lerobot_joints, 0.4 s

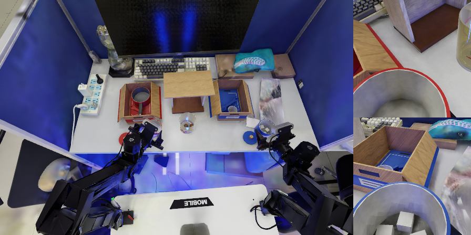R joints -30 67 10 36 -44 -15, 303 -344 110, 92 24 -31, 26 -97 0, 70. L joints -23 86 24 38 3 18, 355 142 90, 80 -41 -43, -54 -80 -24, 70. Camera 36 48 833, 44 -2 -90, -7 -100 -2
{"right_j1.pos": -30.1, "right_j2.pos": 67.3, "right_j3.pos": 9.8, "right_j4.pos": 35.7, "right_j5.pos": -43.6, "right_j6.pos": -15.0, "right_grip.pos": 78, "left_j1.pos": -23.5, "left_j2.pos": 85.7, "left_j3.pos": 24.3, "left_j4.pos": 37.8, "left_j5.pos": 2.7, "left_j6.pos": 18.3, "left_grip.pos": 78}

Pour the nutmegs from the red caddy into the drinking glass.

{"right_j1.pos": -30.1, "right_j2.pos": 67.3, "right_j3.pos": 9.8, "right_j4.pos": 35.7, "right_j5.pos": -43.6, "right_j6.pos": -15.0, "right_grip.pos": 62, "left_j1.pos": -19.9, "left_j2.pos": 111.1, "left_j3.pos": 14.7, "left_j4.pos": 80.3, "left_j5.pos": 8.2, "left_j6.pos": 4.3, "left_grip.pos": 62}
